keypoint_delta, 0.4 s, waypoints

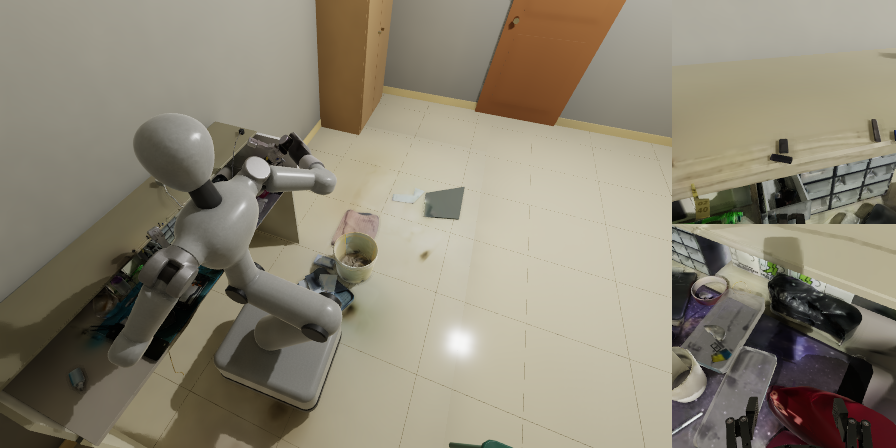R -433 1077 1293, -80 59 -10, -13 -1 99, 69. L -773 1131 837, -77 34 54, 58 0 81, 7. Camera 1236, 0 75 66, 100 0 0

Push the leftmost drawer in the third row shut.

L485499506498500496503500503
